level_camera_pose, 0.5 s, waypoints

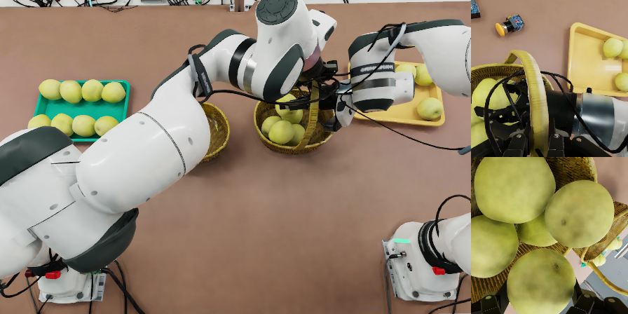R 157 819 490, -80 56 19, -56 -60 -57, 72. L 210 665 460, 42 89 19, 91 -42 -3, 21. Camera 938, -1 94 35, 100 1 0
R539705373420556519444440443072 L553666365542589519591458497021

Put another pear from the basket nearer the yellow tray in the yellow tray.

R593699368452588507438472426033 L553666365542589519591458497000
